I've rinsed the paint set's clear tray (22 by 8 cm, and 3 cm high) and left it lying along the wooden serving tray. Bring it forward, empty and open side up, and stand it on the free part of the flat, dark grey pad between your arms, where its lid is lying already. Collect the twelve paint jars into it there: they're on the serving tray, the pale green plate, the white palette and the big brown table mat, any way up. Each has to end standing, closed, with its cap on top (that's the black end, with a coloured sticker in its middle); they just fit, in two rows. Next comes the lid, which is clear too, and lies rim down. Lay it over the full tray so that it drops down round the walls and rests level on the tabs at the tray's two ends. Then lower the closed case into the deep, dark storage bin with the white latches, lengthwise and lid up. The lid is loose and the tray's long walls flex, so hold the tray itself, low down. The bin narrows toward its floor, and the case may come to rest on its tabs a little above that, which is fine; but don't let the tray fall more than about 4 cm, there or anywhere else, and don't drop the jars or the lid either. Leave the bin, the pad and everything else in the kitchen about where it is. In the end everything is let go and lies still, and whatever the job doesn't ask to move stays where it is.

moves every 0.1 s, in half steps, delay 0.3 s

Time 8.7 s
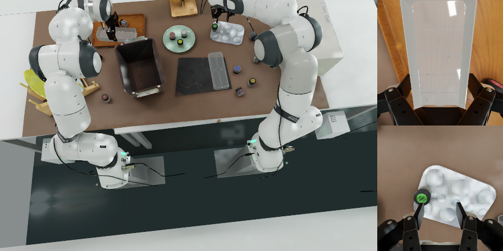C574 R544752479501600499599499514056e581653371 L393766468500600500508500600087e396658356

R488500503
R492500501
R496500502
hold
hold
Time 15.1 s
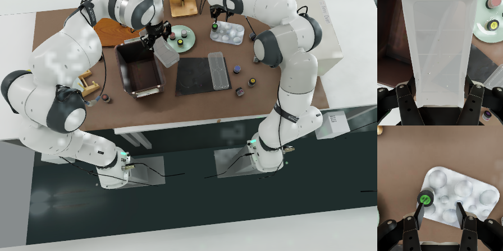C574 R542752479500600500599500513056e580654371 L465715410501600496579501561070e404631309

L545544489506522505490
L545548493508524505490
L553556493508526505490
L539544494508522505490
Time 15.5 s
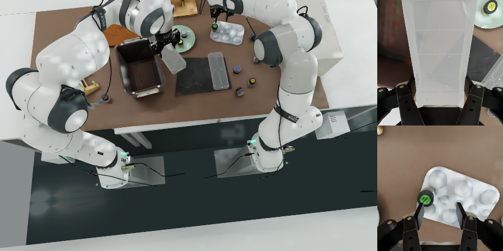C574 R542752479500600500599500513056e580654371 L474721406502600496584501554070e406632310

R494500499 L541548494508522505490
R490500499 L542550498508524503490
R484500496 L551558497510526503490
R486502499 L538546500508522503490
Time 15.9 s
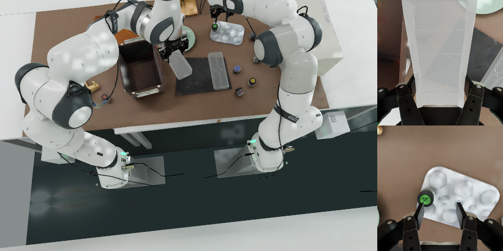C574 R542752479500600500599500513056e580654371 L482729404501600496588501547070e409633315

R482506498 L538552500508524505490
R478510498 L540556502508526505490
R472514497 L548564505510528503490
R476514500 L540548506508522503490
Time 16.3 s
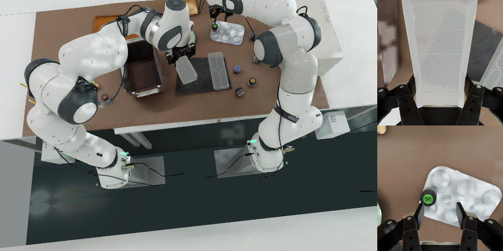C574 R540752479499600500599501513056e580654371 L490737402501600496592500539070e412635319

R476522502 L539554508508522503490
R476528503 L539558512508524503490
R476532503 L543560514508526503490
R479528506502506498500 L535546514508522501490
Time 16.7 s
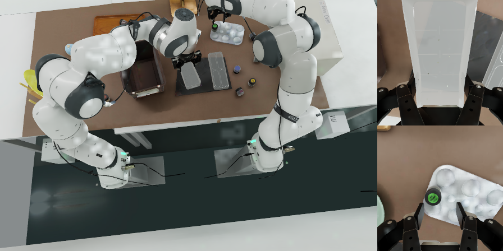C574 R538753478499600499599501515056e580654371 L496747401501600496595500530070e415638324

R483528508504506498500 L531542515506520501490
R487526511504506498500 L524534517508518501490
R491524513504506498500 L518530516508516503490
R491524511504506498500 L519526514508514503490
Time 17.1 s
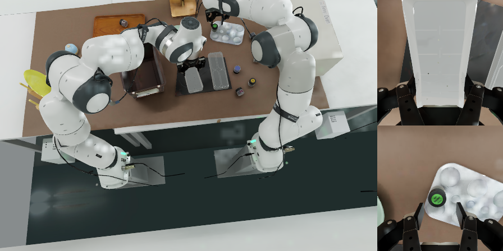C574 R536756477499600498599501516056e579655372 L501756400501600496597500523070e419641329

R491520511506506499500 L517520514508514503490
R491518511506506499500 L512514515508512501490
R491516511506506499500 L510512515508510501490
R493516509504506498500 L506510517508510501490
